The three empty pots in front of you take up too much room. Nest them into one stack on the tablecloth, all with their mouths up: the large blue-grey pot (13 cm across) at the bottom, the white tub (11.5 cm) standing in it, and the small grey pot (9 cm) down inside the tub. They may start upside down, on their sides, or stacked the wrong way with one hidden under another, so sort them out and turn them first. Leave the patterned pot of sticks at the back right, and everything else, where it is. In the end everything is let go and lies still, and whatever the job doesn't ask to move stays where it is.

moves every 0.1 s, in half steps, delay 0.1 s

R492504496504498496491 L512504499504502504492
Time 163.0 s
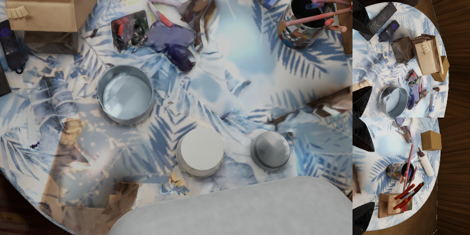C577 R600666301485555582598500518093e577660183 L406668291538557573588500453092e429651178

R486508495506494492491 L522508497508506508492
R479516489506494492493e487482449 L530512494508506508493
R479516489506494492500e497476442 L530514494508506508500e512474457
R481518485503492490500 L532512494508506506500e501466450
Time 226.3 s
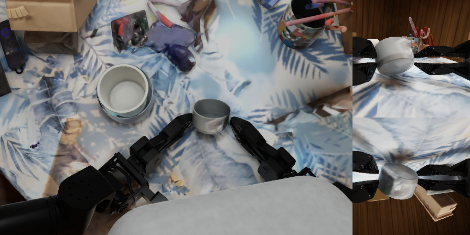C577 R536713297440520577500403526011e624636213 L513713299572520566496597475005e404646231

R479502477480502505500 L513500473478496499500
R479500477480502505500 L513500475480496499500
R479498481482502503500 L515498475482498499500
R479498481484502503500 L513498479484498501500
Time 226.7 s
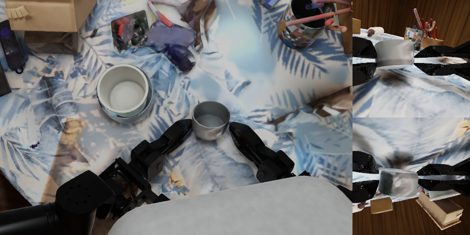C577 R535715294443531576501408539011e626634211 L513715296569530566496592462005e403645229

R479498483486502505500 L515496481486498501500
R481498485486502505500 L515496481486500499500
R481498485486500503500 L515496481488500497500
R479496487488500503500 L515494483488500499500
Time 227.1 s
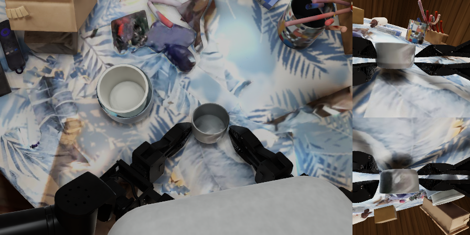C577 R535716292445539574503412548011e627633211 L512717294566538564495588453005e402645228

R479496487490500505500 L515496483488500499500
R481494491494500504500 L515490487492500496500
R481496489492500502500 L515492485492500498500
R481498487488500503500 L515494483490500499500
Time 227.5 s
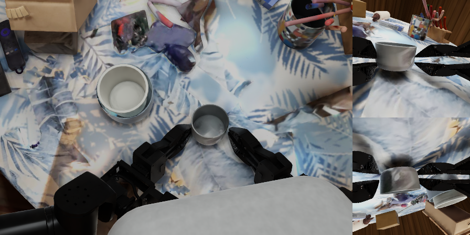C577 R535717291447544573503415553011e627633211 L512718293565544563494584447005e402645228

R479498487488500505500 L515496485488500499500
R479498489488500505500 L515496485488500499500
R481498491488500503500 L515494487488498499500
R481496491490502503500 L517494487488498499500
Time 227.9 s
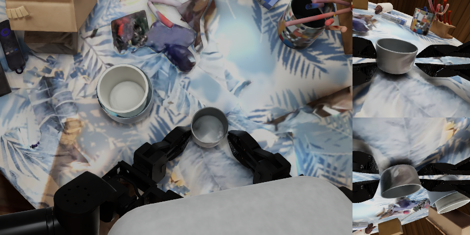C577 R535719289449550569504420560011e627632211 L512719292562550560494580440005e402645228

R484494493492502502500 L517492487492500498500
R482492493496498504500 L515490489
R480492495 L516490491
R482492495 L516490491
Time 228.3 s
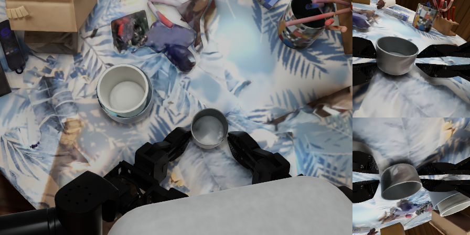C577 R535720289450554568504423564011e627632211 L512720291561553559494577437005e402645228

R482492497 L518490491
R482492497 L518490491
R482492497 L516490491
R482490495 L516490491
R482490495 L516490491
R482492495 L516490491
R482492495 L516490491
R482490495 L516490491
R482490495 L516490491
R482492495 L516490491
R490490497 L504488494
R496490498 L494488496
R502492500 L488488501
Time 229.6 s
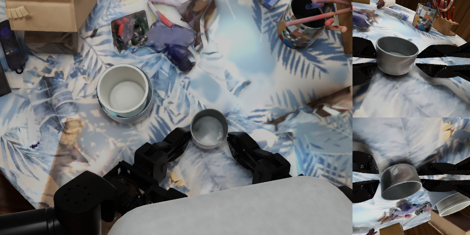C577 R535719288449553567504423564011e628632211 L512719291561553558494577436005e401644228

R508494504 L482484503494500498500
R514496503 L478480503490500501500
R516496503498502500500 L478474505492500500500
R514498503 L482478507494500500500
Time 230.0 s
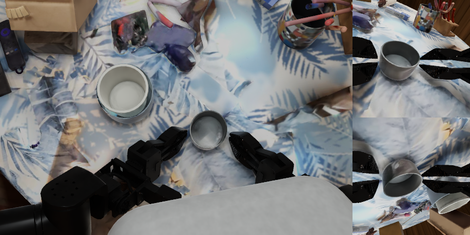C577 R536718288448553567505423564011e629630210 L508717291562555555494574433005e398641228

R510492503498500500500 L486476507490500501500
R510488501494500500500 L490470505486502503500
R510484501494500500500 L488464509488502503500
R508482504496500500500 L488464509488500503500
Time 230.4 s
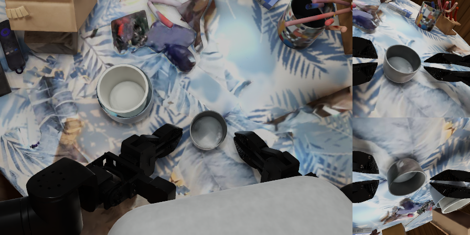C577 R539717288448555566505426567011e631627210 L506712291562561549493567426005e394637230

R508488502496500500500 L488472507490500503500
R510482501492500502500 L500474504490504505500
R512476501488500503500 L506480502486508507500
R512468505488500501500 L512474505486508507500
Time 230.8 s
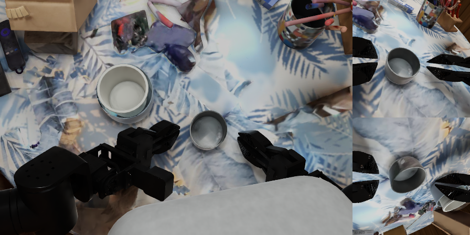C577 R541714288448558562506430571011e633623210 L505708290561567542489559420005e393634232

R510470503490500501500 L512474507488508507500
R512472503492502502500 L518478503488510507500
R516474501490504503500 L522482503488510509500e521516523
R516472501490504503500 L526482503488512509500e528518528
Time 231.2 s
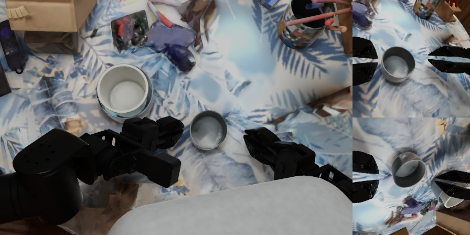C577 R543709288448563558508436576011e635618210 L507705290559575530480550416005e395634237

R512476503492502502500 L524484503490510507500
R516480501492506504500 L518490507490508509500
R520480501492510506500 L520496499487512511500
R522480501494512506500 L526494501485514511500
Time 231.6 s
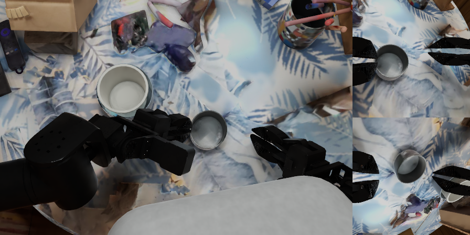C577 R547705288448565556512441580011e637612209 L512703289556581518470540414005e400637243

R514486501496508504500 L518494505490508507500
R514488497496506504500 L518496505490508507500
R516484497494508506500 L516502497486510509500
R520484499494510506500 L522500503488510509500
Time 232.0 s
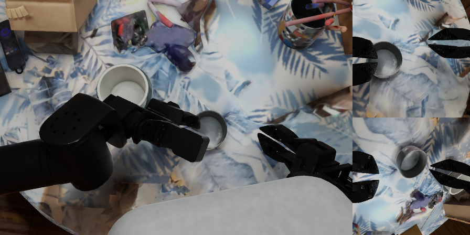C577 R550702288449565557520445581011e639608208 L516703289552585506461530413005e406638251

R516486499494510504500 L518500501490508509500
R516488499494508504500 L516500501490508509495
R514488499496506504500 L514502499490508509495
R514490501498506504500 L514502501490508507500
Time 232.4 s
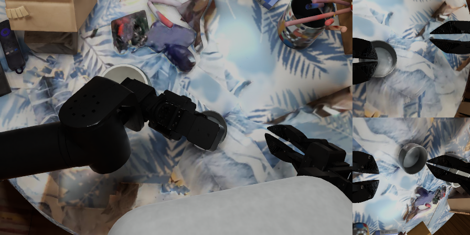C577 R554699287451566557527449582011e640603207 L519703288547588496454521414001e413639257

R510490499498506504500 L512502499492506504500
R510490499496506502500 L510500503494506504500
R510492499496506502500 L510500499492506506500
R506492502 L508500502494504504500
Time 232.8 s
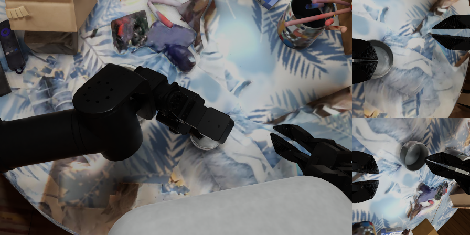C577 R556698287452566558532452582011e640600206 L522703288543590489449514415000e417639261

R506494500498504502500 L508502500496504502500
R506492500 L504506498494504504500
R506492502498504502500 L506504498494504504500
R506492502 L508504500496504504500
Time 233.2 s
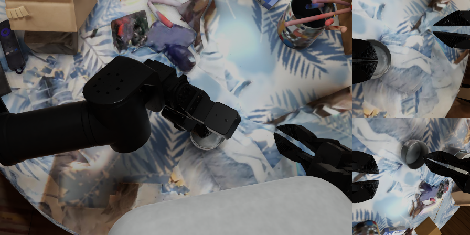C577 R558697287452566558535453582011e641598206 L523704288540590484446509416000e421638264

R506492502498504502500 L506504500496504504500
R506494502 L506504500496504502500
R504494502500502502500 L506504500494504502500
R506494500498504504500 L506504498494504504500
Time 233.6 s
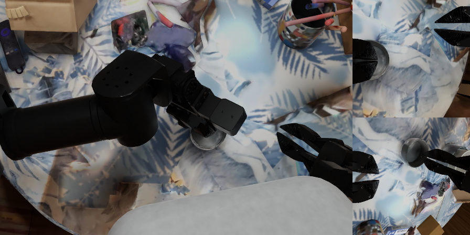C577 R559696287453566558537455581011e641597206 L525705288538590480444506418000e424638266

R508494500 L506504500496504504500
R508496500498504500500 L506504500496504504500
R506494502498504502500 L506506500494504504500
R504494502 L506504500
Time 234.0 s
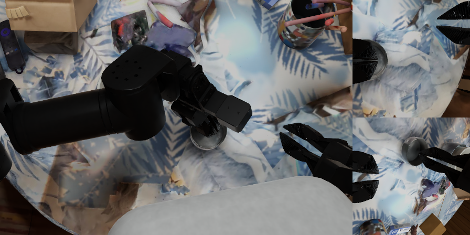C577 R560695287453567558540457581011e641595205 L526706288535591476441501419000e427638268

R504498502
hold
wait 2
L498512498
L498522498
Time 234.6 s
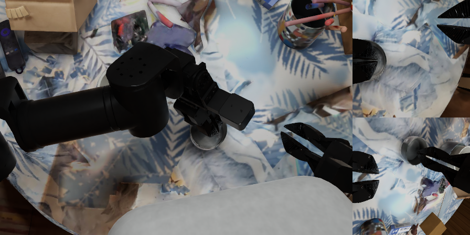C577 R561694287453566559541457581011e641594205 L526706288534591475441500420000e429638269

L498530496
L498530496
L498528496
L500522496
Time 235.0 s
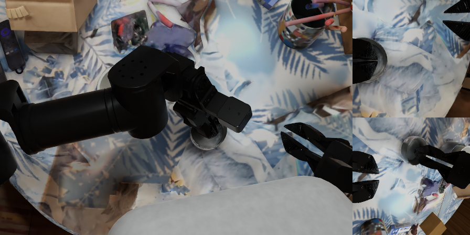C577 R561694287453566559541457581011e641594205 L526711288534591475440500420000e429639268

L500520496
L502518498
L500520498
L500518496
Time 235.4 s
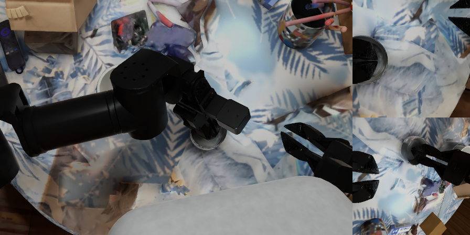C577 R561694287453566559541457581011e641594205 L526714287534591475440500420000e429640267

L500516496
L500514498
L500514498
L500514498
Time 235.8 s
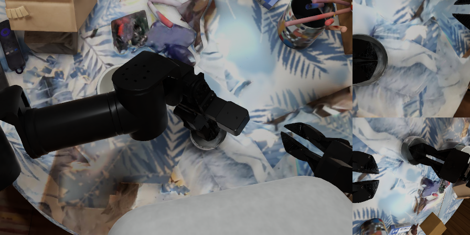C577 R561694287453566559541457581011e641594205 L526717287534591475440500420000e430641266

L502512496
L500508498
L500508498500500500514
L500510498500500500508
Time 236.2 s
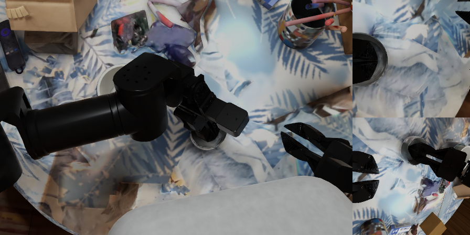C577 R561694287453566559541457581011e641594205 L526719287534591475440500420001e430641266

L500512498500500500507
L500510498
L500510498
L502510498
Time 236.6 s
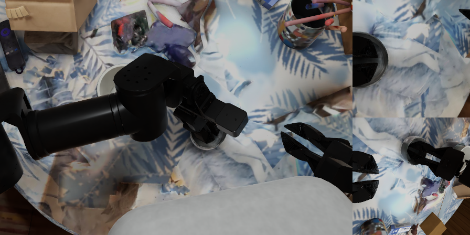C577 R561694287453566559541457581011e641594205 L526720287534591475440500420007e430642266

L502512496
L500510496
L500508498500500500513
L500506498500500500513
